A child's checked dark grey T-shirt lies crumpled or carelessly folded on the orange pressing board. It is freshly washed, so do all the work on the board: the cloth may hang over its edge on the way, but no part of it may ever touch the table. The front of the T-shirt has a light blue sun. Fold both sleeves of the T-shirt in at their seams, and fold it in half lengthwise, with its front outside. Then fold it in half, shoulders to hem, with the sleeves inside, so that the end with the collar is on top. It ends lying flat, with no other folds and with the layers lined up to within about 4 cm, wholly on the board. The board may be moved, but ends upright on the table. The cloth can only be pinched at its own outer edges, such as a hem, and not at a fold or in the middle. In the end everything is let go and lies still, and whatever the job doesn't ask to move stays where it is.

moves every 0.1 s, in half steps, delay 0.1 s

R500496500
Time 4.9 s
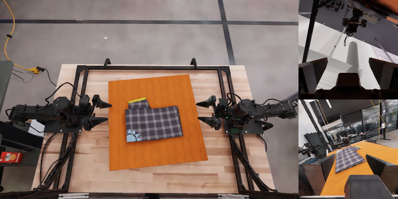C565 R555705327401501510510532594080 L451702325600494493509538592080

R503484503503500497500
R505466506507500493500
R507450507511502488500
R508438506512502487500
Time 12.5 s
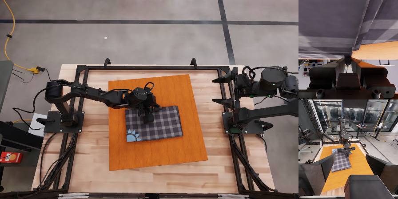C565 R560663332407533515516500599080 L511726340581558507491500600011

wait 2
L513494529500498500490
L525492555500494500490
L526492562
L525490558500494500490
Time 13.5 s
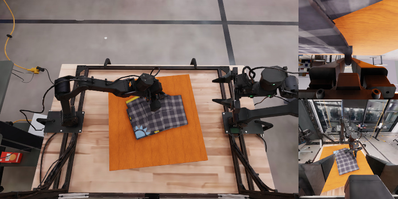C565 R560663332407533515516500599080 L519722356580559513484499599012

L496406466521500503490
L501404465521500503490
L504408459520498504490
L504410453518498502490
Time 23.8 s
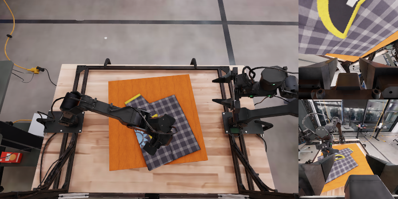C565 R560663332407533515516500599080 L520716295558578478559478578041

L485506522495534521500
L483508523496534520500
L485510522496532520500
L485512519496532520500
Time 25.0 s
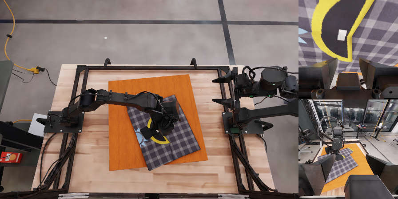C565 R560663332407533515516500599080 L515725302526586457586499551041

L500510500
L500508497
L499508499
L500508500
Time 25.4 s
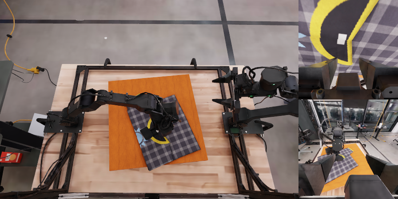C565 R560663332407533515516500599080 L515727302526586457586499551041

L500506500
hold
hold
hold
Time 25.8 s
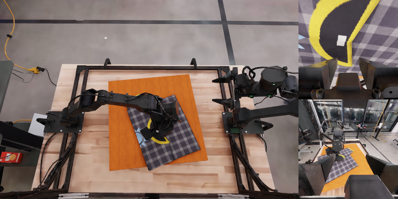C565 R560663332407533515516500599080 L515728302527586457586499551041

hold
L500500500500498500460
L500500500500498500460
L499500499500500500472
L499498499500500500489
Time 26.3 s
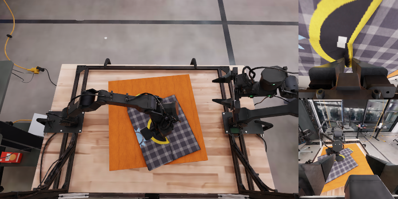C565 R560663332407533515516500599080 L515728302527586457585500552012

L500500500500500500489
L500500500500500500489
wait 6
L496458498501500489490
L490418498501502477490
L478400493500504473490
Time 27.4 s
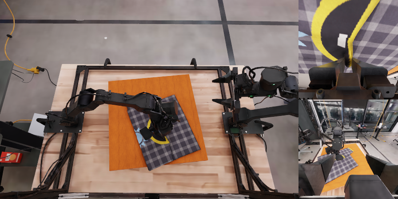C565 R560663332407533515516500599080 L514726302528586457585498552012

L469404490500504473490
L457414485500504473490
L447418483501506475490
L435430478503506476490
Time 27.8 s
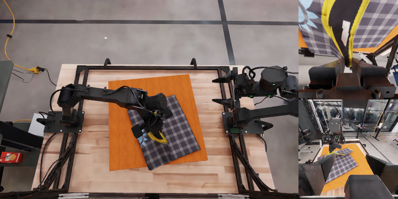C565 R560663332407533515516500599080 L509706300543579456585481550012

L428440476504506478490
L429460475504506480490
L432474475504506483490
L440486478502506487490
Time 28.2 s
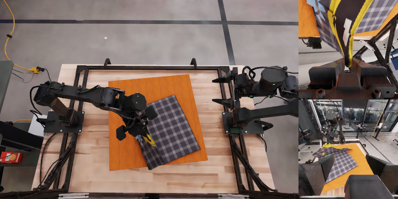C565 R560663332407533515516500599080 L494693295554572456583465545012

L440492478503506489490
L436500477503506489490
L440504478503506489490
L443518481503506492490
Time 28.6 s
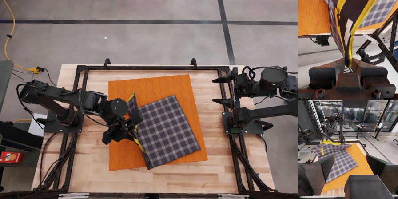C565 R560663332407533515516500599080 L481691290558568455581458540012

L442530480505506493490
L449532482503506495490
L457542485505504493490
L460552485507504493490
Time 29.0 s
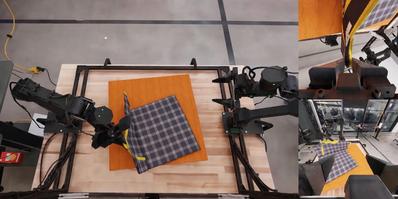C565 R560663332407533515516500599080 L470697287559566454581453535012

L463552485506506495490
L464552487506506495490
L467556487507504493490
L470552487507504493490
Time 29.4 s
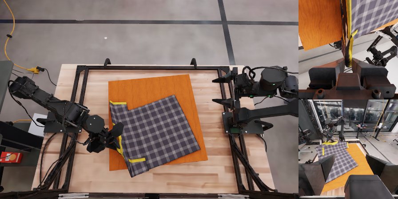C565 R560663332407533515516500599080 L462707284560566454580448530012

L483532493504502496490
L488526495503502497490
L490528495504500496490
L490530495506500497490
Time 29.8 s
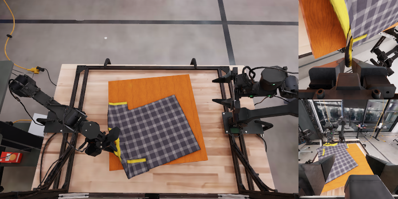C565 R560663332407533515516500599080 L459714282561566456579445527012

L492524497
L493520498503502497490
L496516498
L497512497
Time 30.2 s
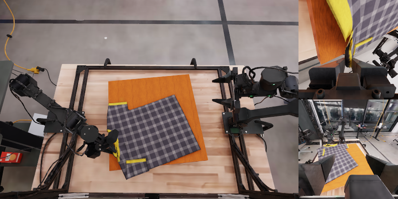C565 R560663332407533515516500599080 L457719282562566457578442525012

L496510498
L496510498503500500490
L497510500
L499510499
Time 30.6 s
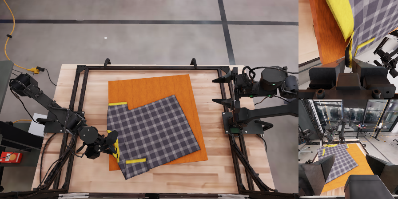C565 R560663332407533515516500599080 L456721281562566458578442524011

L497508500
L499504499
hold
hold
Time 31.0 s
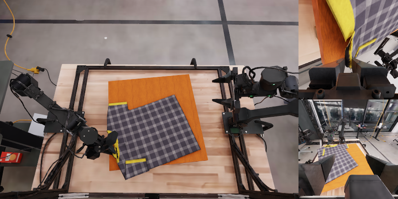C565 R560663332407533515516500599080 L456722281562566458578442523011

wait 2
L496492504501500499531
L493486507501500499531
L482460513500500500525
L473436521499500499506
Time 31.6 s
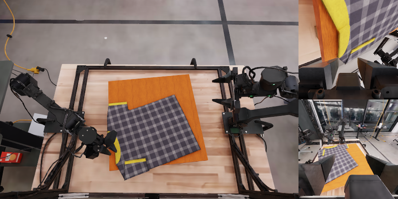C565 R560663332407533515516500599080 L455720282563566458577441523038

L480448537497486505500
L493474549494472514500
L500492557492464518500
L503496557491464516500
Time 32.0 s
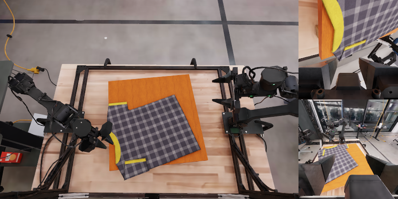C565 R560663332407533515516500599080 L452712289564568463577445531041

L504500558491466516500
L504498558491464516500
L503500557492464518500
L503500557492464518500
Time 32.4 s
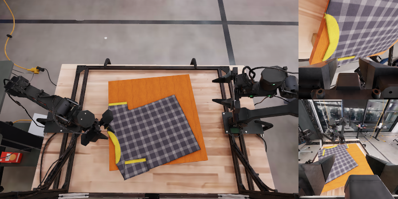C565 R560663332407533515516500599080 L453711302563574476571458556041

L502500560491466516500
L501500558491466516500
L503504557491464516500
L503506554491464516500
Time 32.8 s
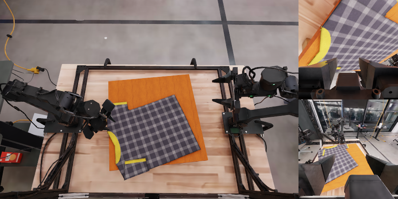C565 R560663332407533515516500599080 L453711313558580487559469575041

L503510554489464515500
L503510554487464512500
L501512555487464512500
L503512554488464513500
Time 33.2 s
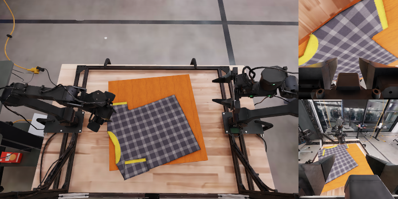C565 R560663332407533515516500599080 L454713323553584494543479588041

L503512554489464512500
L503512554488462511500
L503512554488462511500
L501514555488464513500
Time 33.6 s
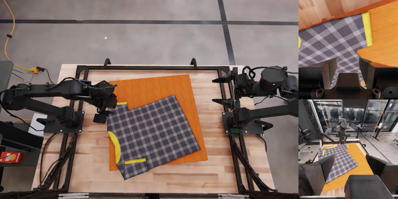C565 R560663332407533515516500599080 L455715334547588501520489597041

L501516552488464513500
L502516550487464512500
L503510527493478507500
L502518517496488504500
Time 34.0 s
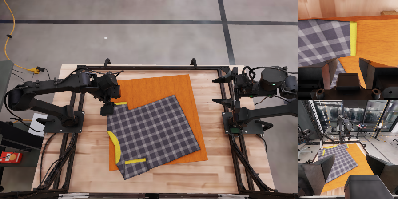C565 R560663332407533515516500599080 L455718345538592504495498600041

L501526513497494503500
L501526513497494503500
L501522504
L500522500
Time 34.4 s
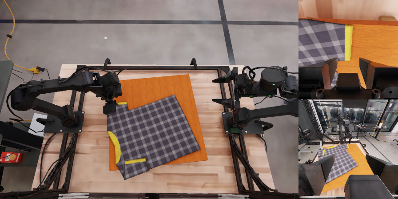C565 R560663332407533515516500599080 L455722348536593504488500599041

L499520499
L500516500
L500514500
L500512500
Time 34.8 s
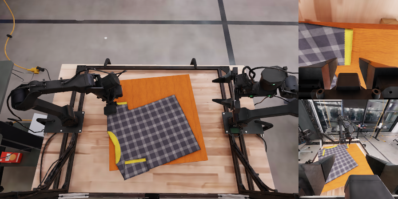C565 R560663332407533515516500599080 L455726348535593504488500599041

L500510500
L500510500
L500510500
L499508501
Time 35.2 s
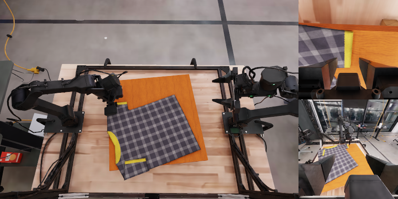C565 R560663332407533515516500599080 L455727348536593504488500599041

hold
hold
hold
hold
L500500497500500500460
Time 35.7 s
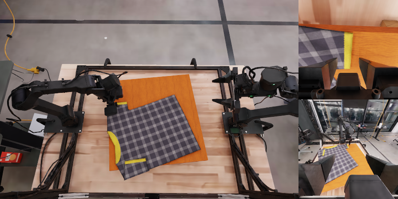C565 R560663332407533515516500599080 L455728349535593504488500599041

L499500499500500500460
L500500500500500500473
L499500501500500500490
L501500499500500500490
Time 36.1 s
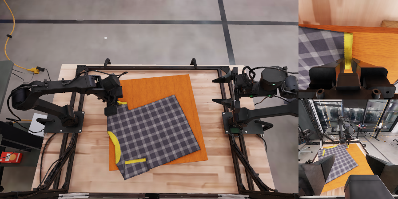C565 R560663332407533515516500599080 L455729348535593504488500599011

L500500500500500500490
hold
hold
hold
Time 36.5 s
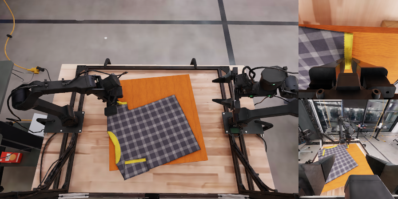C565 R560663332407533515516500599080 L455729348535593504488500599011

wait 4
L502482496515498508490
L502464493529498517490
L503452495537496520490
L503452492534496520490
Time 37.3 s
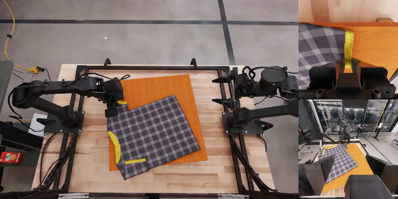C565 R560663332407533515516500599080 L456725347530594513488490599011

L505454485534496520490
L507454481536494519490
L510456472537492518490
L512458465536492513490
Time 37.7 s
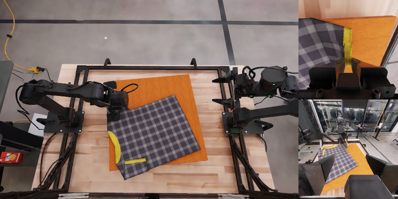C565 R560663332407533515516500599080 L457716345516592537488465593011

L515468457535490503490
L517474453534488493490
L518486449527488479490
L517494450519486470490
